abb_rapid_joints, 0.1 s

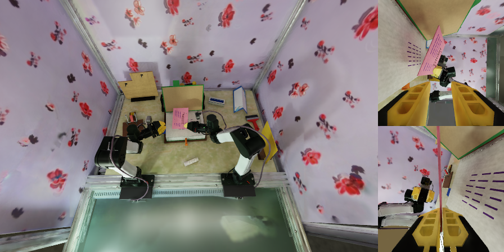R joints 31 102 38 49 -44 57, 309 7 147, 26 95 -18, 33 -26 -91, 2. L joints -2 90 17 73 61 -91, 295 145 176, 44 -90 -1, 2 0 100, 34. Camera -167 -2 963, 50 -1 -86, -2 -100 0
T_ROB_R: MoveAbsJ [30.5,101.5,38.0,48.9,-43.6,56.9], vmax, fine, tool0;
T_ROB_R: g_MoveTo 1.7;
T_ROB_L: MoveAbsJ [-2.4,90.4,16.7,73.4,61.1,-91.0], vmax, fine, tool0;
T_ROB_L: g_MoveTo 34.1;

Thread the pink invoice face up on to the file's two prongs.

T_ROB_R: MoveAbsJ [28.8,106.4,41.7,56.9,-52.0,73.3], vmax, fine, tool0;
T_ROB_R: g_MoveTo 0.0;
T_ROB_L: g_MoveTo 33.9;
